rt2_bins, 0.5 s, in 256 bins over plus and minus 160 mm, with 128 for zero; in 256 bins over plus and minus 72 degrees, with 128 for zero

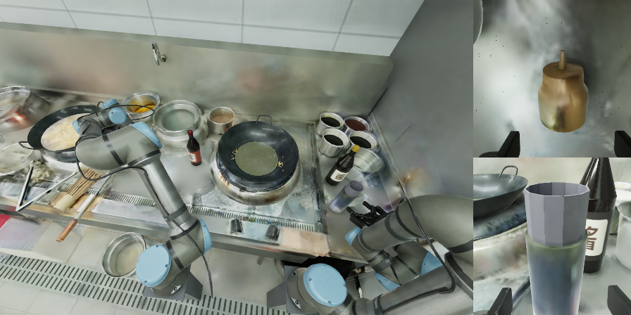R 337 -517 194, 87 37 -34, 39 -92 0, 88. L 642 617 110, -11 -35 -93, 95 -31 0, 87. Camera -109 11 1011, 63 4 -77, 9 -100 2

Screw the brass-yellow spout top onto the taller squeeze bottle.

0 167 146 113 128 128 128 0 126 119 78 128 128 128 0
